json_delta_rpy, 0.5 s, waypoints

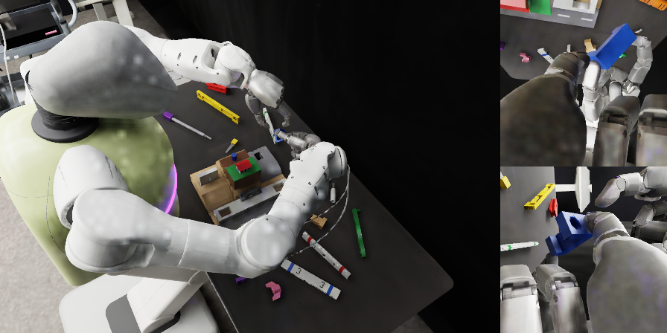R 528 -7 198, -42 86 -28, -71 -12 70, 51, tips -46 -63 203, -43 -123 202, -20 -74 103, 1 -77 96, 20 -84 87. L 512 12 242, 14 -29 -95, 79 -54 28, 38, tips -47 69 201, -45 116 201, -20 74 102, 0 76 96, 18 82 86. Camera 68 -598 1023, 30 52 -80, 86 -50 0

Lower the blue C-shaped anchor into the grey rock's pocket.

{"right": {"position": {"x": -0.2, "y": -0.4, "z": 0.6}, "rotation": {"roll": 0.1, "pitch": 0.1, "yaw": 0.0}, "grip": 0.06}, "left": {"position": {"x": 2.5, "y": -3.7, "z": -12.0}, "rotation": {"roll": 0.0, "pitch": 0.1, "yaw": 0.1}, "grip": 0.43, "thumb": {"thumb_x": 0.3, "thumb_y": 0.5, "thumb_z": -0.2}, "index": {"index_x": 0.3, "index_y": -0.6, "index_z": -0.2}}}
